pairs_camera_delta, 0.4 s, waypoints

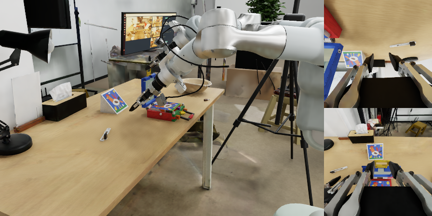R -61 -192 1312, -71 50 50, 40 -30 87, 41. L -123 -2 1183, -68 59 43, -26 35 -90, 42. Camera 484, 0 -94 -33

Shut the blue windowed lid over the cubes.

R: position x=+0 y=+0 z=+0 rotation rx=+0.1 ry=+0.0 rz=-0.1 grip=-7 | L: position x=-30 y=+24 z=-37 rotation rx=-1.4 ry=-2.1 rz=-6.1 grip=+1
